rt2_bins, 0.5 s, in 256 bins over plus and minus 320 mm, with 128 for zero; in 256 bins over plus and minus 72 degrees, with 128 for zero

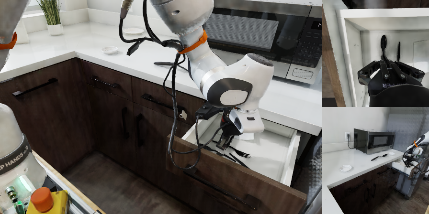R 489 -353 -125, -1 12 -99, 100 4 0, 8. Camera -54 -506 398, 67 51 -55, 62 -79 1

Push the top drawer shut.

0 128 128 128 128 128 128 184
